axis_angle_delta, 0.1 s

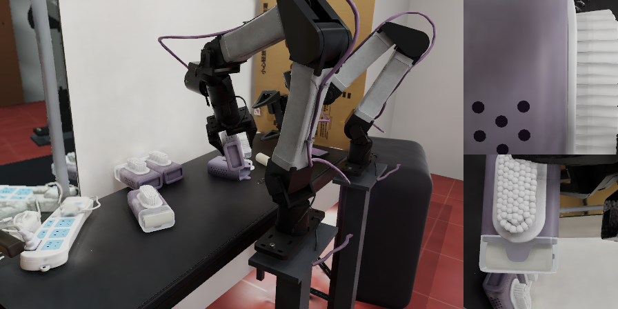R 223 -26 176, 31 92 -23, 20 17 97, 89. L 216 107 144, 0 -40 -92, -76 -60 26, 64. Camera -272 868 447, 52 -79 -34, -83 -55 0

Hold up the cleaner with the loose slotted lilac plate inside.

right position: -0.5 0.2 -0.9; rotation: 0.01 1.00 -0.05 1.8; gripper: 9.0
left position: 0.0 -0.7 1.0; rotation: -0.87 -0.04 -0.48 2.7; gripper: 3.9
